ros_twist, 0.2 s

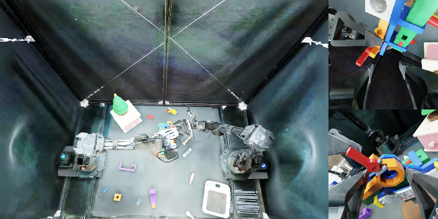R 152 -40 231, -11 99 -2, 74 7 -66, 57. L 124 -7 289, 55 -18 -82, -30 87 -40, 39. Camera -217 19 1256, 44 -1 -90, 1 -100 2

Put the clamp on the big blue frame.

right_twist: {linear: {x: 0.009, y: -0.089, z: -0.007}, angular: {x: 0.00, y: 0.00, z: 0.00}}
right_gripper: {position: 0.057}
left_twist: {linear: {x: 0.000, y: 0.000, z: 0.000}, angular: {x: 0.00, y: 0.00, z: 0.00}}
left_gripper: {position: 0.040}
